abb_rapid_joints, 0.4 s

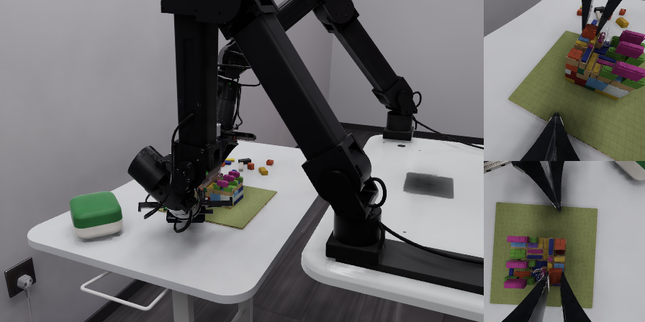R joints 39 130 95 -38 -19 -53, 352 42 69, -2 42 -91, 100 5 1, 15. L joints -3 123 39 30 46 47, 345 156 14, 34 -75 -57, -91 -42 1, 0. Camera -72 841 409, 38 -86 -34, -91 -40 0
T_ROB_R: MoveAbsJ [38.9,130.1,94.5,-38.0,-18.8,-52.9], vmax, fine, tool0;
T_ROB_R: g_MoveTo 14.6;
T_ROB_L: MoveAbsJ [-2.9,122.8,38.6,30.5,46.3,46.9], vmax, fine, tool0;
T_ROB_L: g_MoveTo 0.0;

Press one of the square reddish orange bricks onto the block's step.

T_ROB_R: MoveAbsJ [38.9,129.9,94.2,-37.8,-18.8,-52.8], vmax, fine, tool0;
T_ROB_R: g_MoveTo 27.9;
T_ROB_L: MoveAbsJ [-2.9,122.8,38.6,30.6,46.5,46.9], vmax, fine, tool0;
